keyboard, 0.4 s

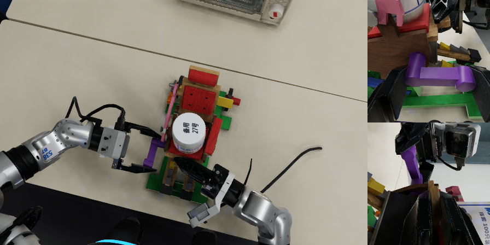R -8 668 102, -86 1 51, -1 -100 0, 8. L -57 695 123, 94 26 -20, -25 19 -95, 60. Camera 808, 0 97 26, 100 0 0

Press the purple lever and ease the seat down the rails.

R> x8 L> s1 z19
